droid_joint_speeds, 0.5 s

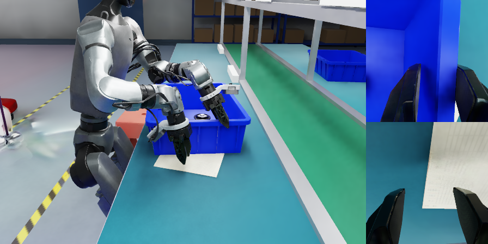R joints -34 -49 37 -9 -66 -37 69, 235 -164 51, 24 -5 -97, 18 98 -1, 44. L joints -59 -3 -23 25 -82 35 68, 347 -59 109, 50 -20 -84, 14 -94 31, 28. Camera 281 -927 467, -7 92 -38, 100 7 0

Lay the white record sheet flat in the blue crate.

[0.02, 0.03, 0.02, 0.02, -0.05, 0.02, -0.03, 0.47, 0.03, 0.02, 0.04, -0.12, -0.05, 0.05, 0.05, 1.00]
